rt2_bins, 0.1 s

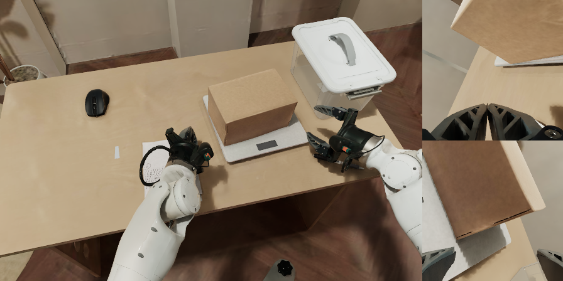R 558 -324 108, 81 50 -32, 50 -28 82, 74. L 583 13 89, 92 -22 -34, -40 -45 -80, 0. Camera 89 15 791, 55 -7 -84, -13 -99 0

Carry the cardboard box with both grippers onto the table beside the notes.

0 138 130 126 116 127 135 40 133 120 128 139 128 124 255
